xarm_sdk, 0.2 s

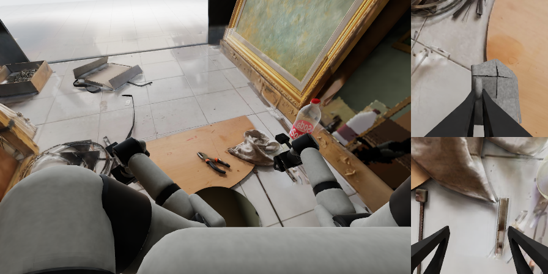R 540 -280 62, 28 12 -95, 38 -93 -1, 75. L 440 338 134, 29 30 -91, 73 -69 1, 9. Base. Camera 64 61 731, 69 0 -72, 0 -100 0
right.set_servo_cartesian([539.7, -279.7, 61.9, -179.5, -17.8, 22.1])
right.set_gripper_position(709)
left.set_servo_cartesian([440.2, 337.8, 134.2, 179.6, -24.8, 46.7])
left.set_gripper_position(81)
base.move(0.0, 0.0, 0.0)

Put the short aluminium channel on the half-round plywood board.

right.set_servo_cartesian([532.4, -304.4, 65.5, -178.1, -18.4, 19.0])
right.set_gripper_position(720)
left.set_servo_cartesian([440.2, 337.8, 134.2, 179.7, -24.7, 46.7])
left.set_gripper_position(0)
base.move(0.0, 0.0, -0.1)
